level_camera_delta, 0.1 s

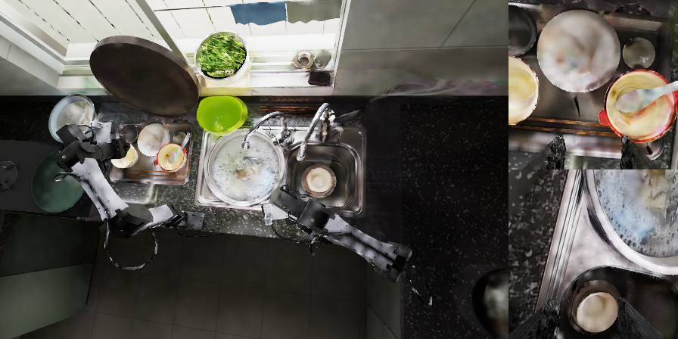R -64 984 91, -36 91 21, -16 -29 94, 36. L -643 891 305, 4 90 43, 100 -5 1, 36. Camera 1155, -17 96 22, 99 17 0

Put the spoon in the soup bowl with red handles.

R500500500500500500501 L479482491499486503500
